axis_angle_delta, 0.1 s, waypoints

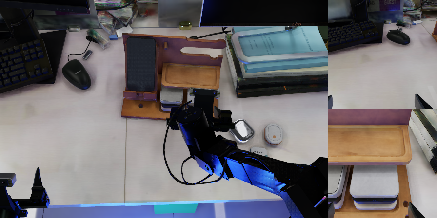R 426 -126 69, 86 -9 -51, -10 -99 0, 79. L 239 305 123, 97 1 -25, -1 -100 -5, 88. Camera -14 -13 854, 49 -2 -87, -3 -100 1

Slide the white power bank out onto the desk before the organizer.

right position: 1.7 -0.1 -1.6; rotation: -0.31 0.57 0.76 0.1; gripper: 7.6
left position: 0.0 0.0 0.0
